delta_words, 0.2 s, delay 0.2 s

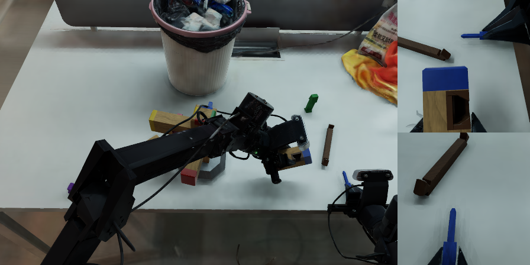R 392 695 330, -1 51 86, 100 0 0, 10. L 228 623 382, 80 59 8, 7 5 -100, 32. Camera 716, 2 81 58, 100 -2 0

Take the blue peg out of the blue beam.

R right 1 down 2 tipaway 0 close 10 L up 1 tipaway 0 close 14
